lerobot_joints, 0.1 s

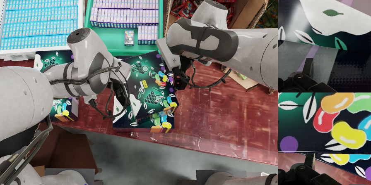R joints -1 8 19 -132 25 122 75, 402 -87 141, -35 31 -89, 92 30 -26, 89. L joints -45 -7 21 -151 -29 140 67, 350 81 139, -16 -31 -94, 91 31 -26, 89. Camera 71 25 948, 34 0 -94, 1 -100 0
{"right_j1.pos": -1.2, "right_j2.pos": 7.6, "right_j3.pos": 19.3, "right_j4.pos": -132.3, "right_j5.pos": 25.1, "right_j6.pos": 122.0, "right_j7.pos": 75.0, "right_grip.pos": 100, "left_j1.pos": -44.6, "left_j2.pos": -6.8, "left_j3.pos": 20.5, "left_j4.pos": -151.1, "left_j5.pos": -28.9, "left_j6.pos": 139.6, "left_j7.pos": 66.6, "left_grip.pos": 100}

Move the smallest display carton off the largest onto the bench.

{"right_j1.pos": -0.1, "right_j2.pos": 2.0, "right_j3.pos": 20.6, "right_j4.pos": -131.8, "right_j5.pos": 27.4, "right_j6.pos": 117.8, "right_j7.pos": 77.8, "right_grip.pos": 100, "left_j1.pos": -44.9, "left_j2.pos": -10.8, "left_j3.pos": 18.8, "left_j4.pos": -146.9, "left_j5.pos": -23.7, "left_j6.pos": 134.1, "left_j7.pos": 59.4, "left_grip.pos": 100}
